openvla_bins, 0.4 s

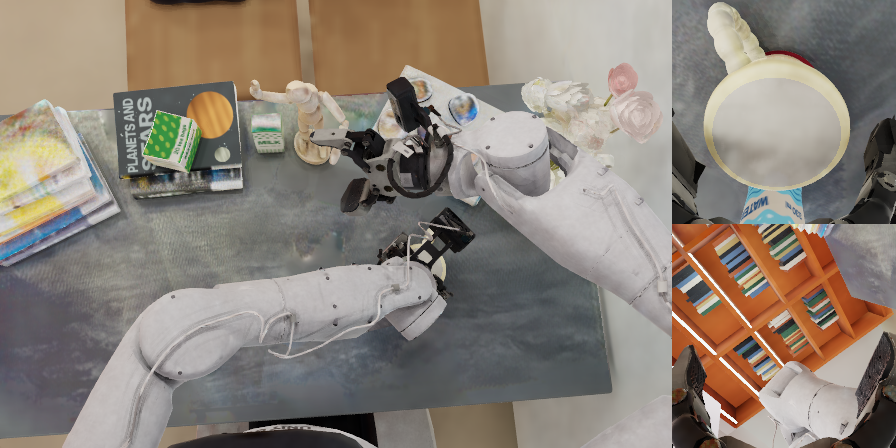R -14 -73 829, -91 -2 41, 31 61 73, 115. L 151 81 1115, 23 -10 97, 71 70 -10, 120. Camera 1183, 1 -15 -99

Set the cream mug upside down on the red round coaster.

128 128 128 128 128 128 246 124 127 78 138 136 138 255
